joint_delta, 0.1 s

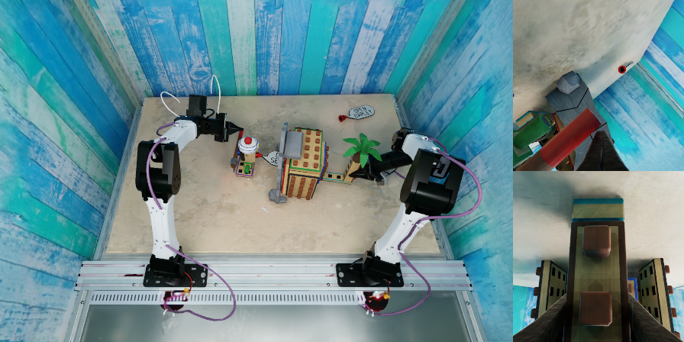R joints -18 111 74 -62 -45 78, 339 -292 70, 11 70 -70, -99 17 1, 31. L joints -7 125 93 -20 52 -89, 501 108 111, 27 -83 -48, 78 -10 62, 0. Camera -152 25 943, 49 2 -87, 0 -100 -2

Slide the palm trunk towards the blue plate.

R502500498510494501494
